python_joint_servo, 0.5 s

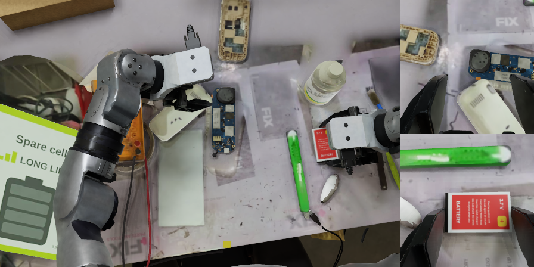R joints -31 -67 52 27 25 -20 60, 220 -208 12, 1 58 -82, 100 -2 0, 56. L joints -63 19 -36 41 0 17 -71, 332 -19 63, -4 -68 -73, -100 4 2, 53. Camera 105 19 993, 16 -2 -99, -14 -99 0
right.servo_j([-0.543, -1.173, 0.899, 0.469, 0.431, -0.346, 1.041])
right.gripper.move(0.056)
left.servo_j([-1.098, 0.333, -0.629, 0.721, -0.001, 0.299, -1.243])
left.gripper.move(0.053)

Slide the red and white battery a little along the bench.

right.servo_j([-0.539, -1.180, 0.897, 0.462, 0.433, -0.346, 1.042])
right.gripper.move(0.071)
left.gripper.move(0.054)
